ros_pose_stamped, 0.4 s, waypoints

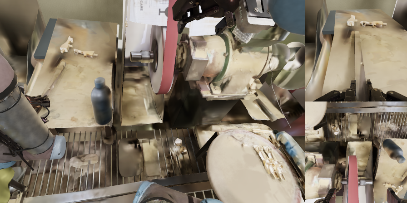R 353 -174 526, 48 2 -87, -3 100 0, 88. L 536 324 52, 77 -11 -63, -14 -99 0, 21. Camera -6 5 722, 60 -20 -77, -12 -98 15
right_pose: {position: {x: 0.3526, y: -0.1743, z: 0.5260}, orientation: {x: -0.016, y: 0.968, z: 0.006, w: 0.251}}
right_gripper: {position: 0.0876}
left_pose: {position: {x: 0.5359, y: 0.3243, z: 0.0521}, orientation: {x: 0.900, y: -0.061, z: 0.430, w: 0.029}}
left_gripper: {position: 0.0213}

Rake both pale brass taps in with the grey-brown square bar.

right_pose: {position: {x: 0.3526, y: -0.1739, z: 0.5336}, orientation: {x: -0.016, y: 0.968, z: 0.005, w: 0.250}}
left_pose: {position: {x: 0.5331, y: 0.3244, z: 0.0271}, orientation: {x: 0.901, y: -0.061, z: 0.429, w: 0.030}}
left_gripper: {position: 0.0058}
